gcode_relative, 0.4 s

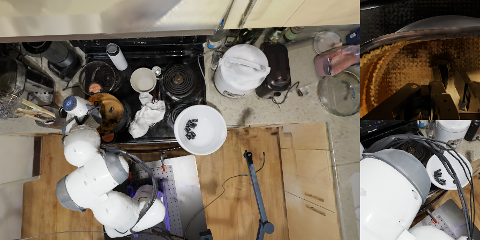R 526 195 36, 1 0 -100, 94 -35 1, 22. Camera 261 -240 1250, 12 -2 -99, -19 -98 0

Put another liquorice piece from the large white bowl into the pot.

G91 G1 X-0.8 Y-1.9 Z93.4 A0.0 B0.0 C0.0 S22.3
